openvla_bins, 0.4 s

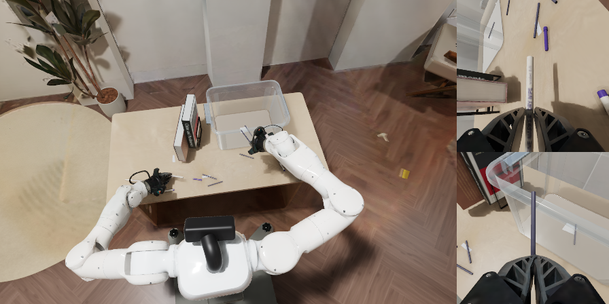R 108 -47 1305, -43 -9 90, 74 -60 30, 4. L -305 124 1407, 54 -26 80, -11 92 38, 9. Camera 1360, 0 -47 -88

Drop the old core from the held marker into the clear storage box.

156 68 135 133 135 152 0 128 128 128 128 128 128 0
